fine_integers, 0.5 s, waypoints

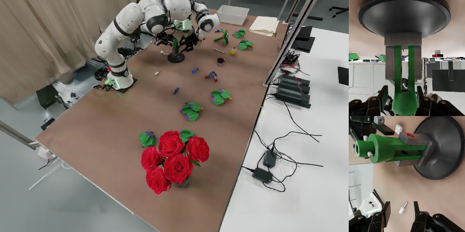R 266 -91 143, -66 -39 -64, 59 27 -76, 42. L 164 -22 132, 96 -17 -24, 17 98 1, 49. Camera 859 -1159 866, -32 51 -80, 86 50 -3
26624,-9073,14256,-13326,-21622,10477,4206,16407,-2238,13215,1637,18111,-1181,4941

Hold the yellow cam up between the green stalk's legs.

26615,-9090,14246,-13330,-21624,10484,4232,14336,-1561,13809,1490,18056,-1052,4935
